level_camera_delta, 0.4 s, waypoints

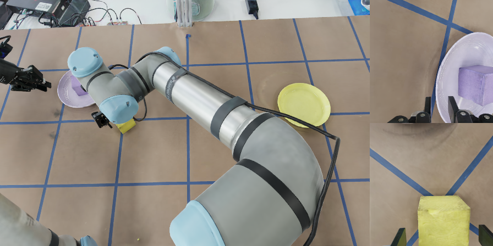R -252 744 357, 0 100 0, 77 0 64, 88. L -542 723 483, 48 87 14, 84 -50 23, 24. Camera 795, -4 91 41, 100 4 0

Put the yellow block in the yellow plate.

R500515502500500500431 L500500500500500500499
